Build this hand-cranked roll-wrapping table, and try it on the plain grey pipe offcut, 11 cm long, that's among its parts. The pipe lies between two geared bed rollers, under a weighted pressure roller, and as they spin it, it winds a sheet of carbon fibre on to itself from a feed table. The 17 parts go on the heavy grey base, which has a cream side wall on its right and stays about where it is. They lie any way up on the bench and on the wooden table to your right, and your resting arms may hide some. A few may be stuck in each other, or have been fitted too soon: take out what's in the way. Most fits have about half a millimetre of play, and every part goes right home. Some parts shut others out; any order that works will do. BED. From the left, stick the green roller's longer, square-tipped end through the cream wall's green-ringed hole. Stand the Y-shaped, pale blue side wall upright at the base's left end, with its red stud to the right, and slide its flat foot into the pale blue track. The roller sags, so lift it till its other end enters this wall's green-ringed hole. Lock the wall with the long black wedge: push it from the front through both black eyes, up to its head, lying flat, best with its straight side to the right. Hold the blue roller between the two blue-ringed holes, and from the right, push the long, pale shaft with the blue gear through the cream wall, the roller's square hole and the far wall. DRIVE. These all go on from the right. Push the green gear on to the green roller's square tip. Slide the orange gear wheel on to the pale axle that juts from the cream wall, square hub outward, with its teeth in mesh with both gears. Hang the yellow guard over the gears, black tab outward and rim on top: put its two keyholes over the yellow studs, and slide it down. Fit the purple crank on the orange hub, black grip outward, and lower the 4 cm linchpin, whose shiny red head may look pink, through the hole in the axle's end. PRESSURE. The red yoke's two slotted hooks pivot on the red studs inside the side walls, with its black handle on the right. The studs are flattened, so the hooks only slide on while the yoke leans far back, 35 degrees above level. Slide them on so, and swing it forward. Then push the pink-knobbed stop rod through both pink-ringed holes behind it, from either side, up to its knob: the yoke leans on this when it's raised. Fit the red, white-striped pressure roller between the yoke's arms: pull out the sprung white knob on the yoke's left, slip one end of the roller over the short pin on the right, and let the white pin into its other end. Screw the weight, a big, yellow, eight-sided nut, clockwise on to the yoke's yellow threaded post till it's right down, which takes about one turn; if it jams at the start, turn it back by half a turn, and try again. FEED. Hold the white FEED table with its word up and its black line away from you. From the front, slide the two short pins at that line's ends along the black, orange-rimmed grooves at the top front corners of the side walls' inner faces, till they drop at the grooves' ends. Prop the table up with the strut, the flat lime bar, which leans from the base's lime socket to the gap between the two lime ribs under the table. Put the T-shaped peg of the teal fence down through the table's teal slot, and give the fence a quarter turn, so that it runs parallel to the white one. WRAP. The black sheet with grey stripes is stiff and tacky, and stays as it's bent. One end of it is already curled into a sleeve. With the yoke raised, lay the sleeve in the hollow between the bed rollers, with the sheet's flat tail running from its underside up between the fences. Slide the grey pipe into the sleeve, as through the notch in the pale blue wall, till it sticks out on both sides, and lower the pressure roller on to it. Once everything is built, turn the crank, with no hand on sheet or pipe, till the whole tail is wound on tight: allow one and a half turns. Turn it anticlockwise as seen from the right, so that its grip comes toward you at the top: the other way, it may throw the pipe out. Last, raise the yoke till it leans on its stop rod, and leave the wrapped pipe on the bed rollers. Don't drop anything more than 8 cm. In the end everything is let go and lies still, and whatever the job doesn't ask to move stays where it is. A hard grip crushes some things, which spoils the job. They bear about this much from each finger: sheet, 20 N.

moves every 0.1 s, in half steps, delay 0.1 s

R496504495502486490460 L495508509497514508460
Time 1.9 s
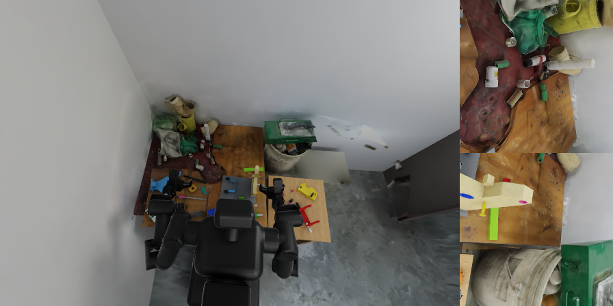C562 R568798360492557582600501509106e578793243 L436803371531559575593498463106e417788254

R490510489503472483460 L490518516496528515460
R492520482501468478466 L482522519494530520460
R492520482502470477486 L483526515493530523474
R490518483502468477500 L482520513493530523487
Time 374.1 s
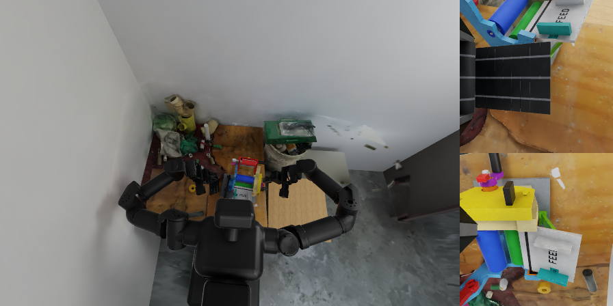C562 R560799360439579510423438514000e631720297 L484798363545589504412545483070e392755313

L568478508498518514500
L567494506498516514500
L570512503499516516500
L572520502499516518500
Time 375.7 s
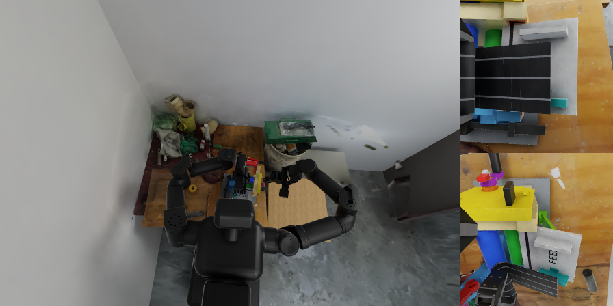C562 R560799360439579510423438514000e631720297 L526807363507599491401508515070e443753347

L514516502502504508500
L513514499501504506500
L511510499
L510508502499502503500e515478508
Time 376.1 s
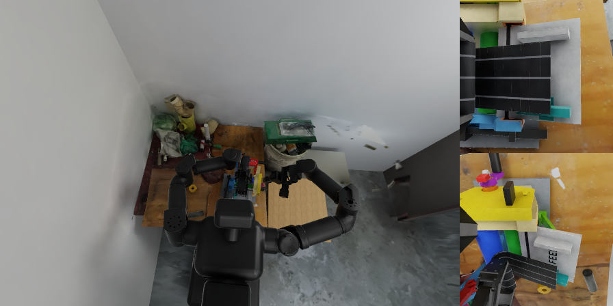C562 R560799360439579510423438514000e631720297 L529809363503600492402504518070e447749349

L509508500e515474508
L506506504502502504500
L507508501
L508506498499502503500
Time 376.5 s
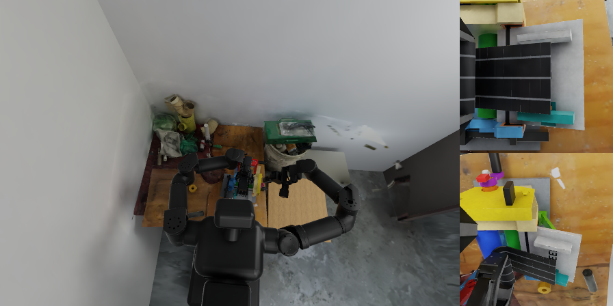C562 R560799360439579510423438514000e631720297 L530811363501600492402503519070e450747350

L504504500
Le503490503
Le499488503
hold
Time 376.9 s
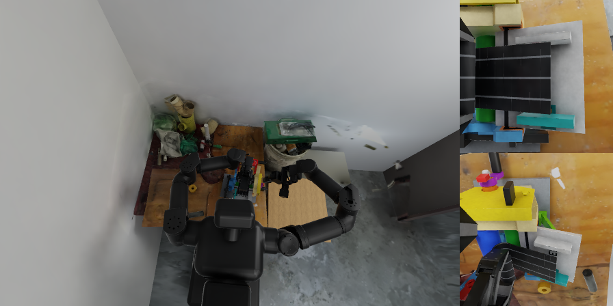C562 R560799360439579510423438514000e631720297 L531811363500600491402502520070e451746350

hold
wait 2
L501508502504498500500
L501514506507496501500
L498512501
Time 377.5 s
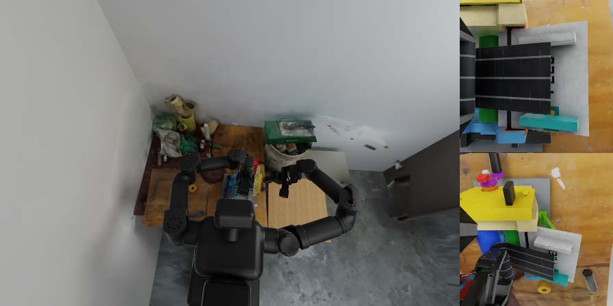C562 R560799360439579510423438514000e631720297 L531813364500600494402501518070e451746350

L497512499
L497514499
L497514499
L497514499
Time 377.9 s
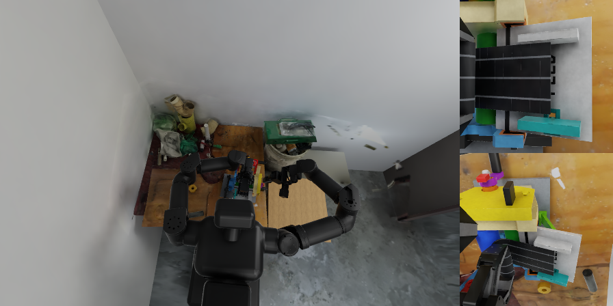C562 R560799360439579510423438514000e631720297 L531815364500600494402501518070e451747350

L497510499
L497510499
L498510501e503494501
L498510501e503494501
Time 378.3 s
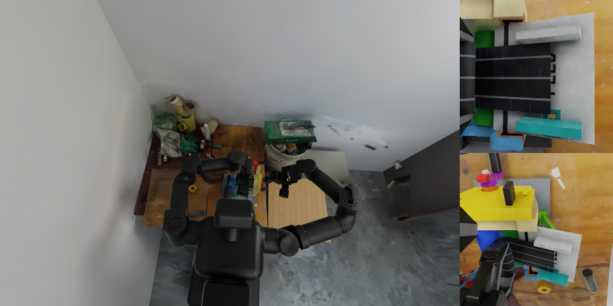C562 R560799360439579510423438514000e631720297 L531817364500600494402501518070e451747350

hold
hold
hold
hold
L500500500500500500514
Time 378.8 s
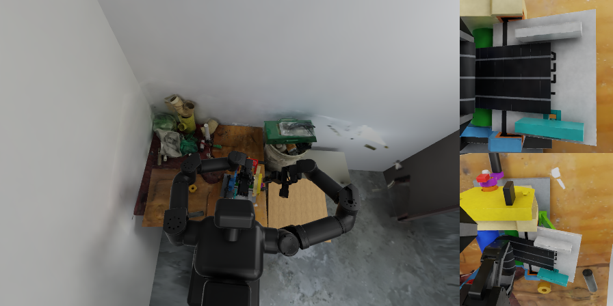C562 R560799360439579510423438514000e631720297 L531817364500600494402501518070e452747350

L500500500500500500507
hold
hold
hold
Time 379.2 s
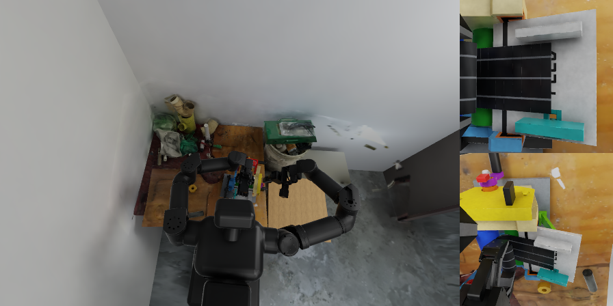C562 R560799360439579510423438514000e631720297 L531817364500600495402501518077e452746350

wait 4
L500484500
L500470500
L500454504
L499446507
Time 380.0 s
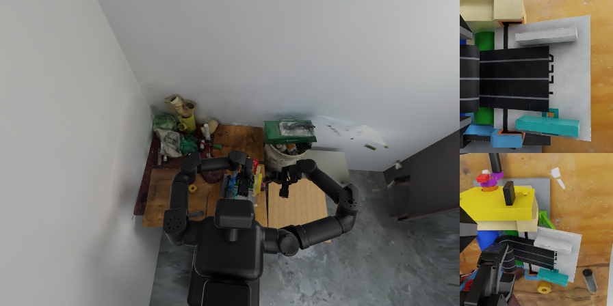C562 R560799360439579510423438514000e631720297 L531812363499600494402501518077e450745350

L481450498494490496500
L461458487488482492500
L443474482483476488500
L440486475481474487500e407502486
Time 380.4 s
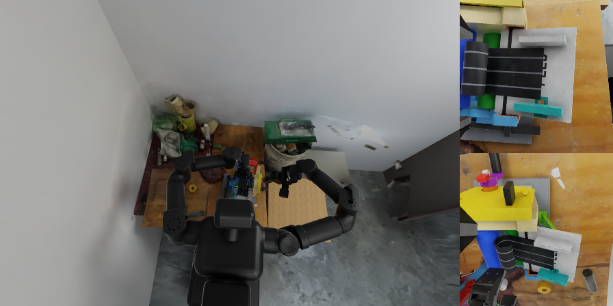C562 R560799360439579510423438514000e631720297 L524804361506599486400507506077e440743350

L436496472479472488500e406504478
L435498473480472490500
L436504470480472490495
L437506470482470489495
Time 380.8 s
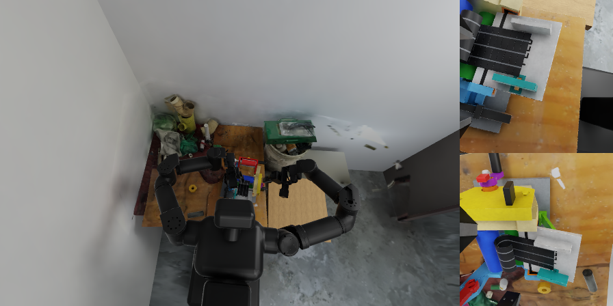C562 R560799360439579510423438514000e631720297 L511803356518595474402514484076e421744344

L437510468482470489494
L437512468482470491494
L437516468483468492494
L437518468485466492494
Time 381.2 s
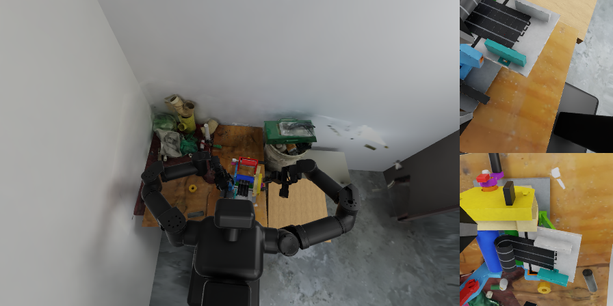C562 R560799360439579510423438514000e631720297 L499806350532589468410518460068e405746334

L462512480491480495494
L461514478492482497494
L452516472489472494494
L459516479490480498494
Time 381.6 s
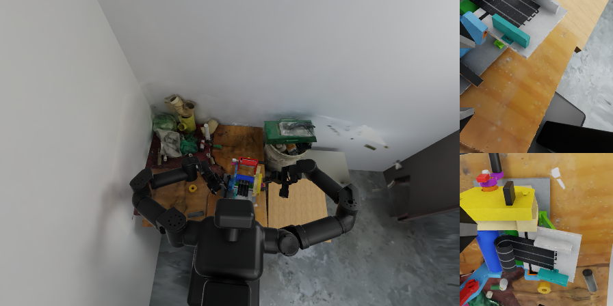C562 R560799360439579510423438514000e631720297 L490809345542585469420518443060e394745323

L460518476493480499494e466500452
L452522472492472497494e456494434
L459518477493480499500
L462520476493480499500
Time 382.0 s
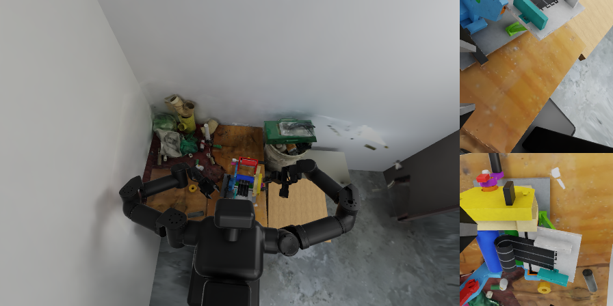C562 R560799360439579510423438514000e631720297 L481813341547583471430516430052e386744312

L452526474493472499500
L458524476492478502500
L461524474492478502500
L452530472492472502500
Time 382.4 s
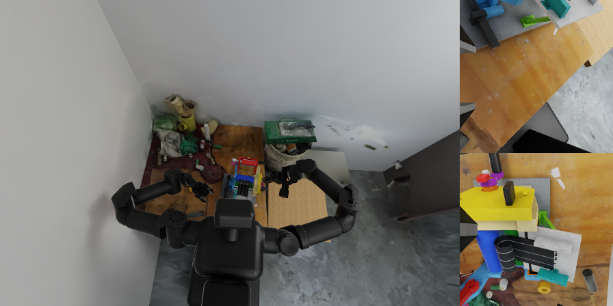C562 R560799360439579510423438514000e631720297 L474817337553581477444514419052e381740303

L456526472493478503500
L459526473495478503500
L451532470494472501500
L456528472492478502500
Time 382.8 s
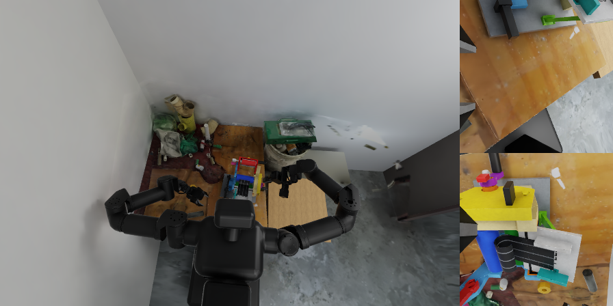C562 R560799360439579510423438514000e631720297 L464823333556581484460510409052e377735294

L458526471493480503500
L452532472495472504500
L458528471495478504500
L457526469494478505500
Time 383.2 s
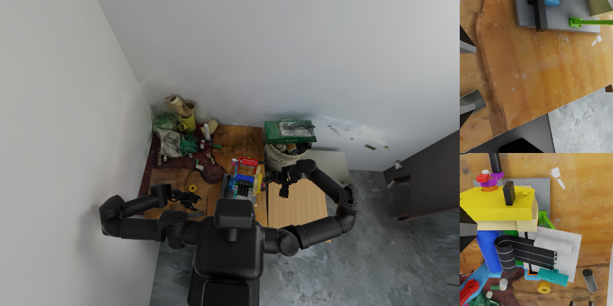C562 R560799360439579510423438514000e631720297 L456829328556582491476506403052e376730287

L451530470494472505500
L457528469494478505500
L458528471496480506500
L454526473496476506500
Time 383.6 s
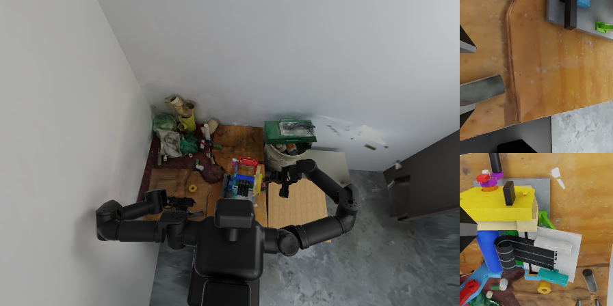C562 R560799360439579510423438514000e631720297 L448834324555584499493504400052e375726282

L453526471494478507500
L474516481497488503500
L480512485497490503500
L478512486497488503500
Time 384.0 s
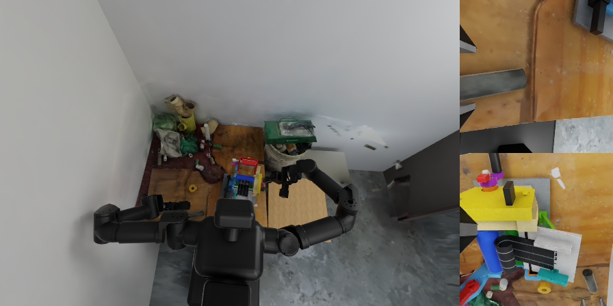C562 R560799360439579510423438514000e631720297 L442838320552585503504501400052e375724280

L476514487497490503500
L479512488499492503500
L484508490499492503500
L487506491499494503500e500490504
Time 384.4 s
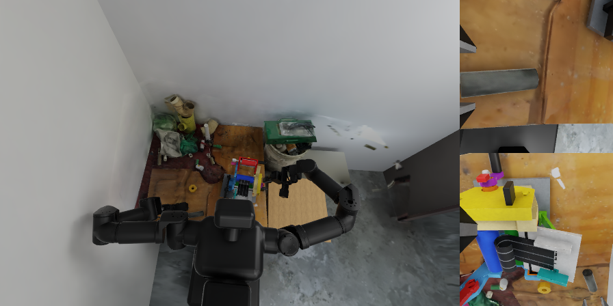C562 R560799360439579510423438514000e631720297 L438840318550586506511501401052e375723279

L490506492499496503500e501492506
L490506492498496501500
L489506494499494503500
L487506495
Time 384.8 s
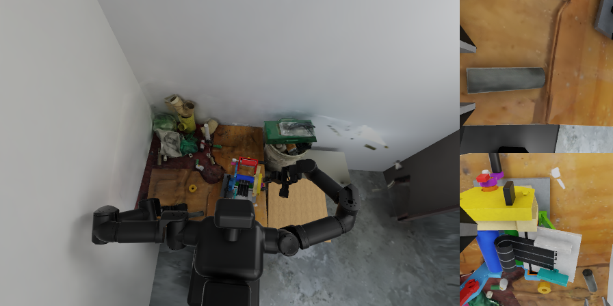C562 R560799360439579510423438514000e631720297 L436842317549587508515501401052e375722279

L493502494
L497500497
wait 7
L508514498500498500500
L514524498500496500500
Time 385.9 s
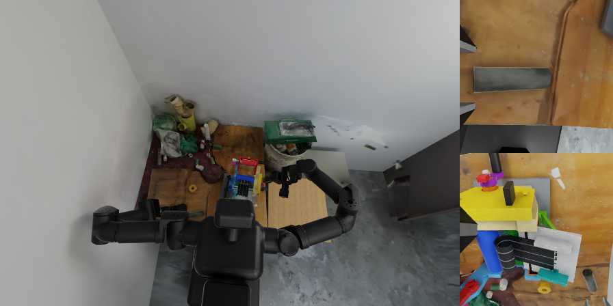C562 R560799360439579510423438514000e631720297 L435843317548587509516501401052e375723280

L515528495
L509522496498496501500
L505516497
L506514499
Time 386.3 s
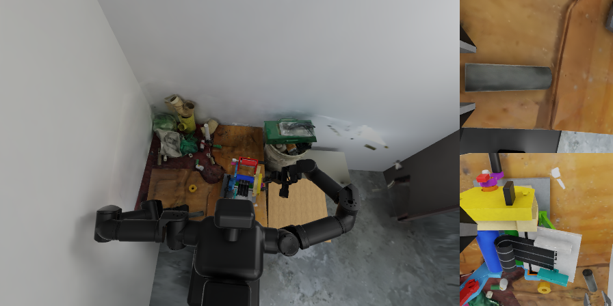C562 R560799360439579510423438514000e631720297 L438847316548587509518500402052e375726282

L507512501
L506512499
L504512500
L504512500
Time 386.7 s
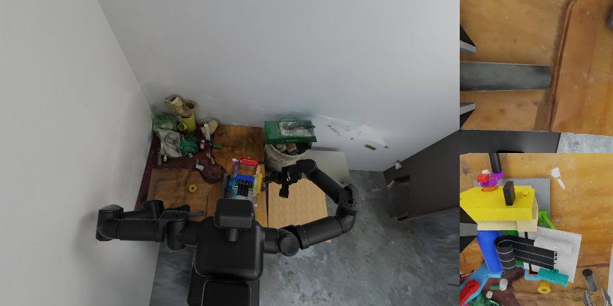C562 R560799360439579510423438514000e631720297 L439849316548587509518500402052e375728283

L505512502
L503508501500500500463
L500504500500500500463
L500502500500500500475
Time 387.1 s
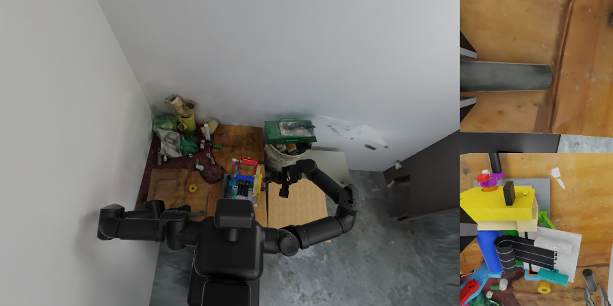C562 R560799360439579510423438514000e631720297 L439850316548587509518500402032e375730284

L500502500500500500483
L500502500500500500483
L500500500500500500483
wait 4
L502476504
L503452507
L519448535
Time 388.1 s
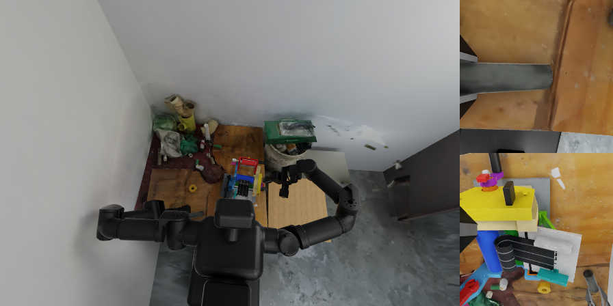C562 R560799360439579510423438514000e631720297 L440846316548588508518499402032e375728283

L531460556
L536464563503502497490
L538466562
L537468565
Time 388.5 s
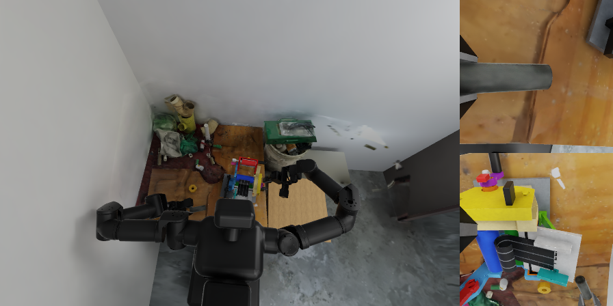C562 R560799360439579510423438514000e631720297 L445840326548587508518499402032e375728284

L538466564505502496490
L538466564
L538468562
L540466563
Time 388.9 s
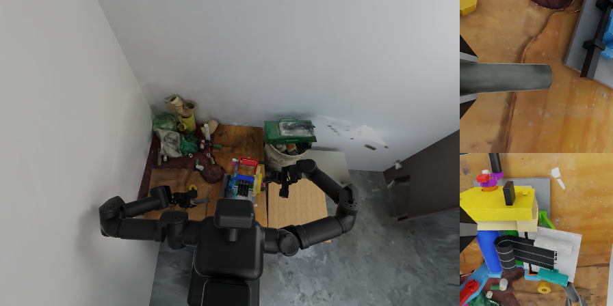C562 R560799360439579510423438514000e631720297 L452835338549587509518500402032e376732290

L542466562502504499490
L544466561502506499490
L544466561
L545468559503506501490
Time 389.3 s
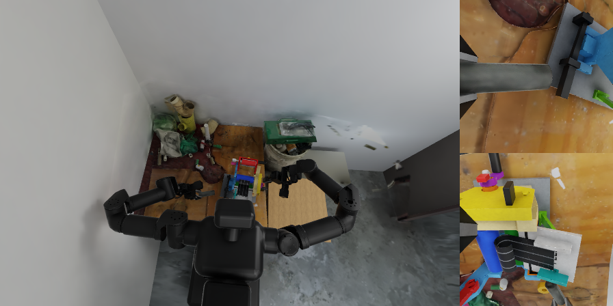C562 R560799360439579510423438514000e631720297 L460829349549587507516499401032e379737298

L549470554501508502490
L551468553503508501490
L550468552502508504490e532538549
L552468551500508504490e538540553
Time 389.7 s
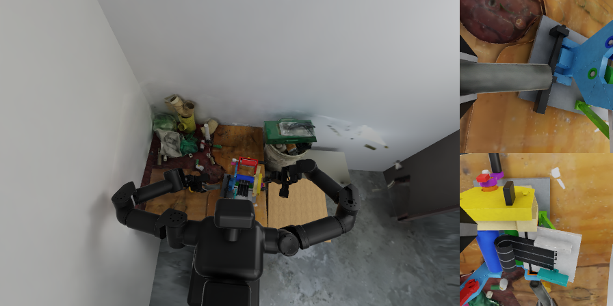C562 R560799360439579510423438514000e631720297 L469824359546589504510499400032e384743309

L556468549501508502490
L563456546502514510490
L575442542504518518490
L584434514504520522490
